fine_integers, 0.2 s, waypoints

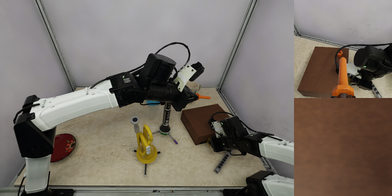R 233 -322 35, 55 13 -83, 24 -97 0, 20. L 208 -153 352, 32 -87 -38, -94 -35 0, 9. Camera -170 7 659, 77 0 -64, 0 -100 0
23320,-32173,3507,-29158,-3625,-8970,1994,20824,-15319,35200,17940,-12508,12019,936

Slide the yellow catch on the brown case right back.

23526,-32504,2911,-29159,-3590,-8818,1232,20825,-15320,35196,17969,-12502,12022,256
